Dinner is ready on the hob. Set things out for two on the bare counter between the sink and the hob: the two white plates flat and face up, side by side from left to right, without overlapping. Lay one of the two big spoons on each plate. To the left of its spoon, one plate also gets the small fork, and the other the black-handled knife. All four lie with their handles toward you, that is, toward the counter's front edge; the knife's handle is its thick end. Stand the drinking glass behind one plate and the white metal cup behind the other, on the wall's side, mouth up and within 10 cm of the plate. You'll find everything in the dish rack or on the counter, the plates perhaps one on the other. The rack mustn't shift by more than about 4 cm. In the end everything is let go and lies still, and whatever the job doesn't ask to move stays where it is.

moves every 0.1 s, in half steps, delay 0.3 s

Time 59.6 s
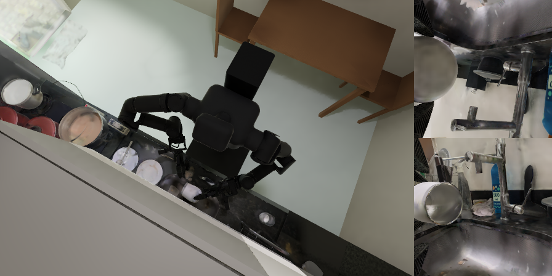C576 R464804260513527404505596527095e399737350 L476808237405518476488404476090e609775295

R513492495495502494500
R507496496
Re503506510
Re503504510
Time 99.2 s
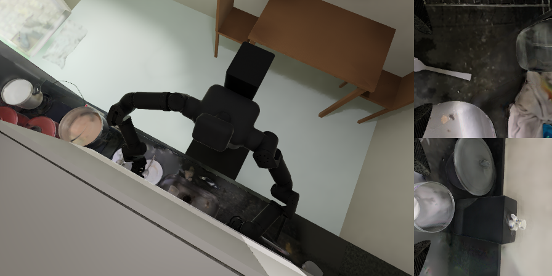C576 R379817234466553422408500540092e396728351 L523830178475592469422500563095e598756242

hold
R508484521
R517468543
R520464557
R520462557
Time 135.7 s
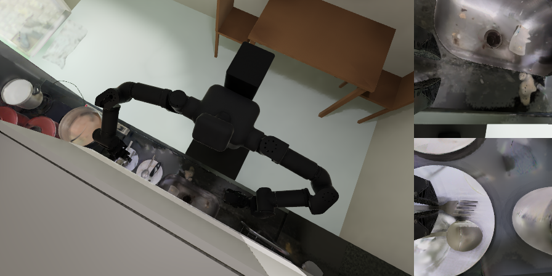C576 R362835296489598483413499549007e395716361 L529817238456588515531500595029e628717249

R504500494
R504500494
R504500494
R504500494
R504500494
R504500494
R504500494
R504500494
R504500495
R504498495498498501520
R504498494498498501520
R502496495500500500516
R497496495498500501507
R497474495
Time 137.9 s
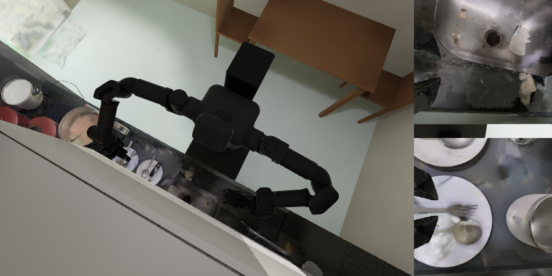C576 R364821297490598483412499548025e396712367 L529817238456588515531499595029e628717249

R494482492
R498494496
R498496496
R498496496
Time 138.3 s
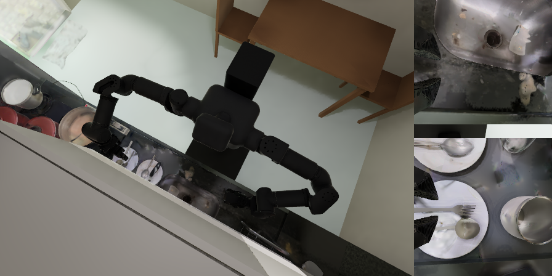C576 R363812297489598482412499548025e397710370 L529817238456588515531499595029e628717249

R498496496
R499496498
hold
hold
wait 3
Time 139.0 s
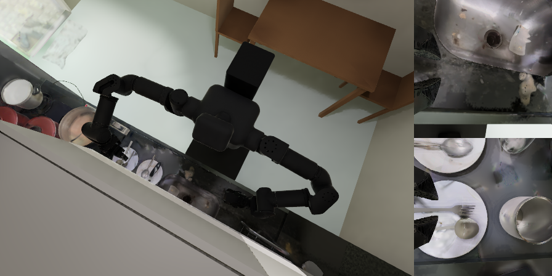C576 R363811297489598482412499548025e397710371 L529817238456588515531499595029e628717249

hold
hold
hold
hold
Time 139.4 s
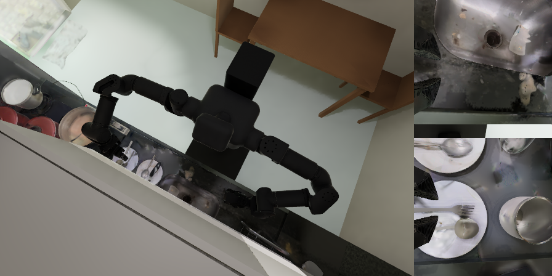C576 R363811297489598482412499548025e397710371 L529817238456588515531499595029e628717249

hold
hold
hold
hold
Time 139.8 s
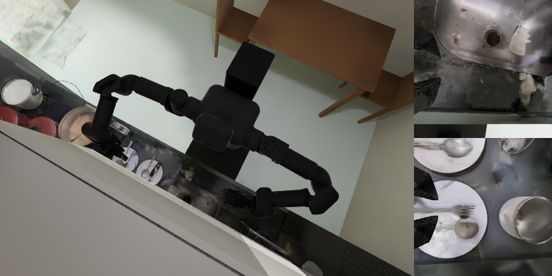C576 R363811297489598482412499548025e397710371 L529817238456588515531499595029e628717249

hold
hold
hold
hold
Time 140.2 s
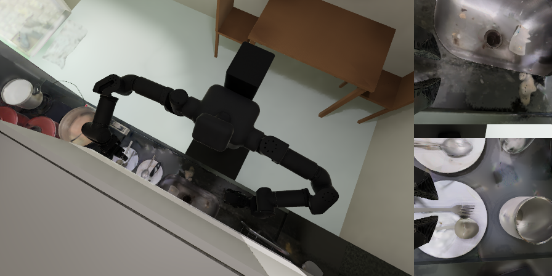C576 R363811297489598482412499548025e397710371 L529817238456588515531499595029e628717249

done
